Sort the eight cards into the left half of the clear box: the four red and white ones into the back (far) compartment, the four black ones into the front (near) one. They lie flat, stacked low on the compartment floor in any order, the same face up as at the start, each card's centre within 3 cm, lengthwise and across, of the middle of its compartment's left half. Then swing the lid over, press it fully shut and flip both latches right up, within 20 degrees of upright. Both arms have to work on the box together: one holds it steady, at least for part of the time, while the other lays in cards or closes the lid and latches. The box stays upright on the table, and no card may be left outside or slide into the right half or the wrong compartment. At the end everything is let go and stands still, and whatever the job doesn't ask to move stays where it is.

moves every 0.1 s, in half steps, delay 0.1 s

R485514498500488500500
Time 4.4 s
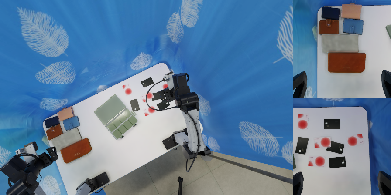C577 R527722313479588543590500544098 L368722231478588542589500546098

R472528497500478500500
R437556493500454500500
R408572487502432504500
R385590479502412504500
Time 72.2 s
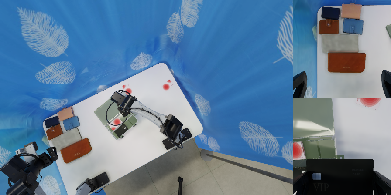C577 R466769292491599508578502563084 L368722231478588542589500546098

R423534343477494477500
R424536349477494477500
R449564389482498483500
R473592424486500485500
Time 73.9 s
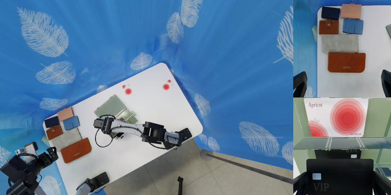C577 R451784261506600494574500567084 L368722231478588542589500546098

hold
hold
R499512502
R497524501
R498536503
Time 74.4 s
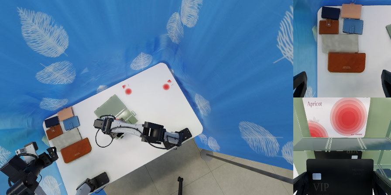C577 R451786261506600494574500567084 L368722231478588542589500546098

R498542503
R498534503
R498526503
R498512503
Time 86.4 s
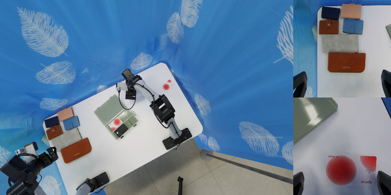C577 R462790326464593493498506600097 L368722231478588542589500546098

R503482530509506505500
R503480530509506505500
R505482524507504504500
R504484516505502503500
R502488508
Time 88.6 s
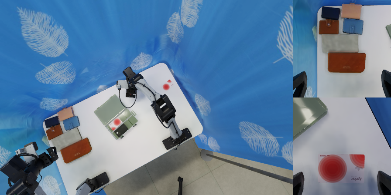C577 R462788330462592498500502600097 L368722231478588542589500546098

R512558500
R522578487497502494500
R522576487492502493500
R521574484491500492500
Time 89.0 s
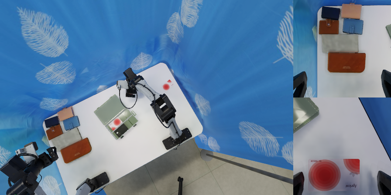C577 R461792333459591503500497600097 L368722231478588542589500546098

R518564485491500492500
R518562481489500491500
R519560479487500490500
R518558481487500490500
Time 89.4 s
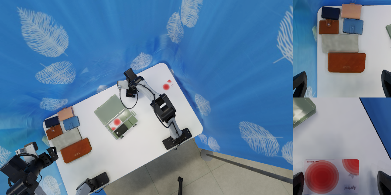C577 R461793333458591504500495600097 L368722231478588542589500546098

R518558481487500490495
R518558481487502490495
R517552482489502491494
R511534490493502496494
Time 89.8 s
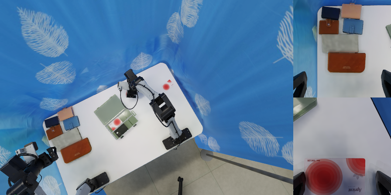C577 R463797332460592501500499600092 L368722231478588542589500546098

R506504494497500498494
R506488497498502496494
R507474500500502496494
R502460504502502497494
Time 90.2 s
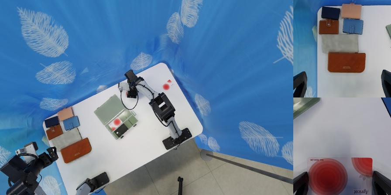C577 R463798330461592499499501600084 L368722231478588542589500546098

R501460505503502499494
R497462510504502500494
R493462512505500503495
R490462513507500504500
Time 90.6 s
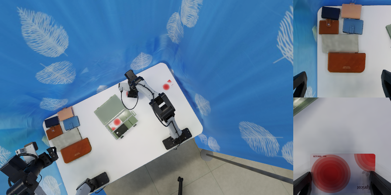C577 R465798329464593497500503600076 L368722231478588542589500546098

R489462514508500507500
R489464514508500507500
R490466513506500506500
R492468509506500506500
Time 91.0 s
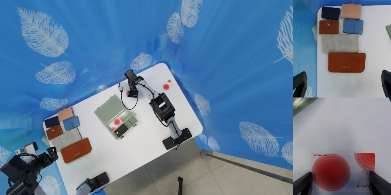C577 R465797330464593497500503600074 L368722231478588542589500546098

R493474508504500505500
R496482502
R497492501
hold
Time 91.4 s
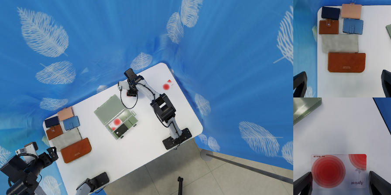C577 R464793331462593499500501600074 L368722231478588542589500546098

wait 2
R502480497
R500458496
R504416486501500503523
R505386480502500504523
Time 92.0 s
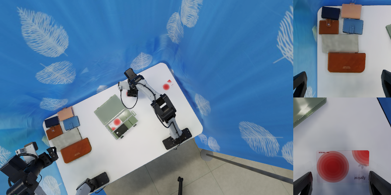C577 R465790329464593497500503600080 L368722231478588542589500546098

R496440495502500504512
R484508516503500506500
R485560514
R494578506491500495500
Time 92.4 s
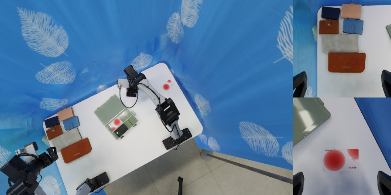C577 R464777330460591502500498600097 L368722231478588542589500546098

R501580498488500493500
R502572497488500493500
R503560495490500494500
R504554493490500494500
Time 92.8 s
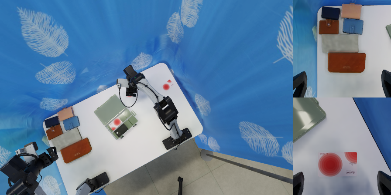C577 R463781332460592501500499600097 L368722231478588542589500546098

R502550492491500495500
R502550492491500495500
R502550492491500495500
R503550490490500494500
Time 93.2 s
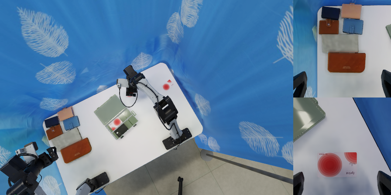C577 R463782332460592501500498600097 L368722231478588542589500546098

R506546490490500494500
R505532491493500496500
R503516495
R501504498
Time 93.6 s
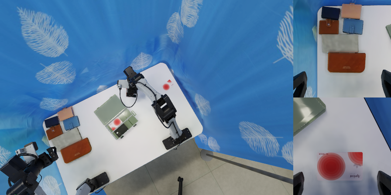C577 R464787331462593498500502600097 L368722231478588542589500546098

hold
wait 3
R500518500
R502538501503500499500
R504554498
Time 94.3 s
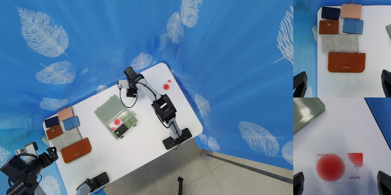C577 R463789331461592499500501600097 L368722231478588542589500546098

R508564495499498497500
R508556495
R506544497
R504524498
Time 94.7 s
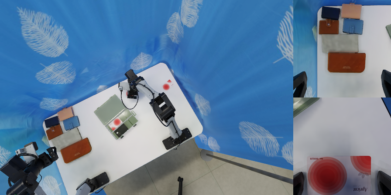C577 R464798331461592499500501600097 L368722231478588542589500546098

R504514498
R506514497
R506516497
R506516497500500496495
R506516497500500496495
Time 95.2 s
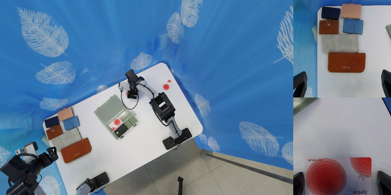C577 R463798331460592499500501600096 L368722231478588542589500546098

R506516497501500494494
R508516498500500493494
R511502497500500493494
R509486496500500493494
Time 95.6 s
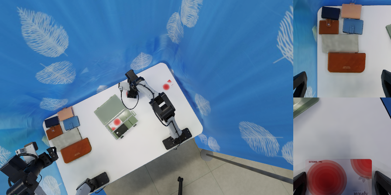C577 R463798331459591499499501600088 L368722231478588542589500546098

R508472498501500494494
R506458501503500495494
R504460505503500495494
R499460509506500497495
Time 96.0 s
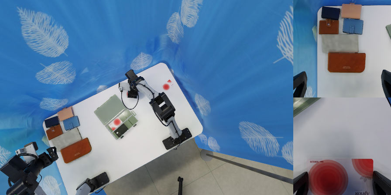C577 R464798330461592497499503600084 L368722231478588542589500546098

R495462513509500501507
R494462515509500501500
R494462515509500501500
R492462514510500503500
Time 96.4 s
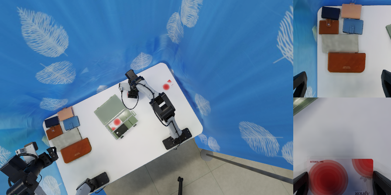C577 R465798329463593496499504600084 L368722231478588542589500546098

R489464514509500505500
R491468511507500504500
R490468508506500506500
R494476506504500505500
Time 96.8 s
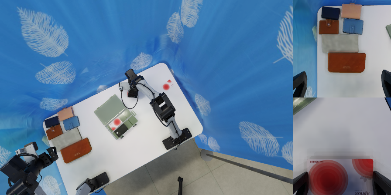C577 R465796331463593498499502600084 L368722231478588542589500546098

R497488501
hold
R499504497
hold
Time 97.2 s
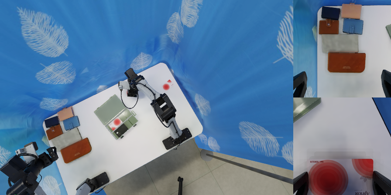C577 R465793331462593499499500600084 L368722231478588542589500546098

hold
hold
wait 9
R499482497
R499462497
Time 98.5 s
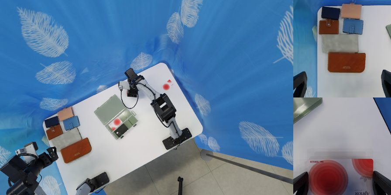C577 R464793331462592499499501600084 L368722231478588542589500546098

R488422481502510497500
R476386470506518494500
R452384428506538485500
R432402395509554477500
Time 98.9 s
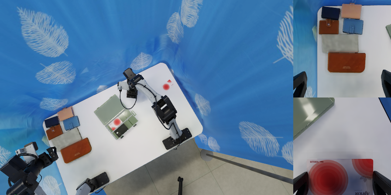C577 R464784325467594496503505600084 L368722231478588542589500546098

R428444367502570469500
R436476360496582463500
R440488369495590465500
R434498375495594465500
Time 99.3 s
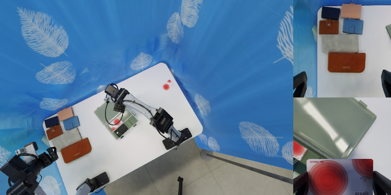C577 R452772299483599499527505596084 L368722231478588542589500546098

R437522379490592466500
R438532380489588468500
R458558417494570478500
R471582450498554487500
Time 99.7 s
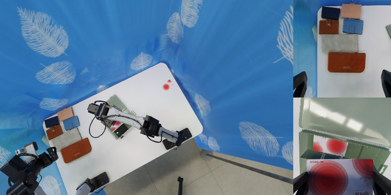C577 R442772277501600495560503580084 L368722231478588542589500546098

R493582480499536490500
R510578492498522487500
R513564494500512488500
R512552495502506489500
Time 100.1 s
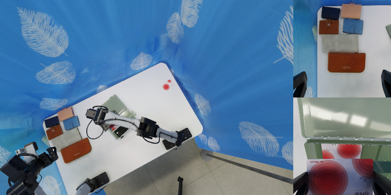C577 R440779273501600494573503568084 L368722231478588542589500546098

R509540496501504491500
R509532496502502492500
R506530497502502492500
R508528498502502492500
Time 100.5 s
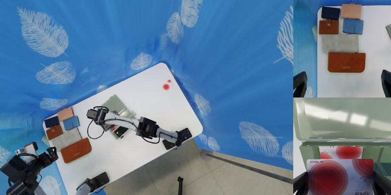C577 R440782272502600493574503567084 L368722231478588542589500546098

R506528497502502492500
R506526497502502492500
R506526497501502494500
R505522499501500494500
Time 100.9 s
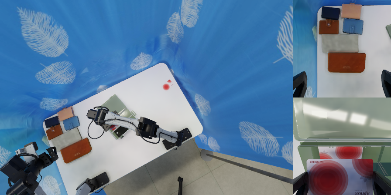C577 R440783272503600493575502566084 L368722231478588542589500546098

R504516500
R502508501
hold
hold
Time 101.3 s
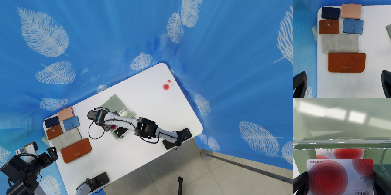C577 R441785272505600493575501566084 L368722231478588542589500546098

hold
hold
R501506503498502499500
R502514504
R501526505
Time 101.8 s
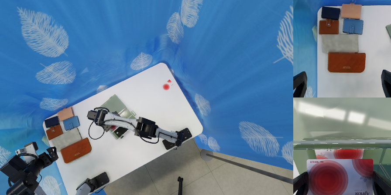C577 R441785272506600494575500566084 L368722231478588542589500546098

R500534507497504498500
R499538509
R498538508
R499528506
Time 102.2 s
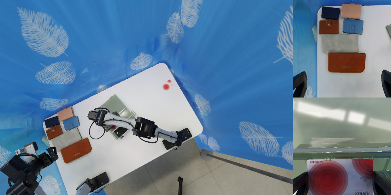C577 R440790272506600494575500566084 L368722231478588542589500546098

R499520506
R499510506
R499506506
R500504507
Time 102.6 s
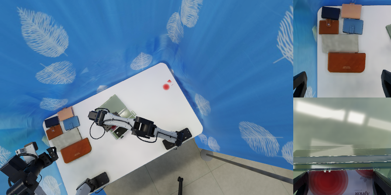C577 R440793272507600493575499566084 L368722231478588542589500546098

R499502506
R499502506
R500504504
R498502503
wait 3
